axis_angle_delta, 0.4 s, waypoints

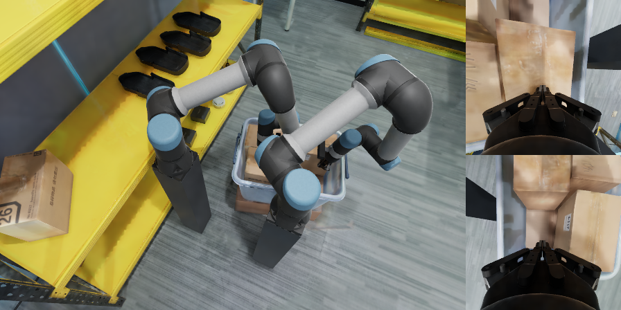R 390 -321 -159, 1 18 -98, 96 27 6, 1. L 317 -40 -208, -24 -13 -96, -93 -25 26, 1. Camera -393 -201 1076, 45 21 -87, 43 -90 0

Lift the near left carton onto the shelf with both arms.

right rotation: -0.50 -0.86 0.11 0.1; gripper: 0.0
left position: 0.1 -0.6 0.8; rotation: 0.00 -0.61 0.79 0.1; gripper: 0.0
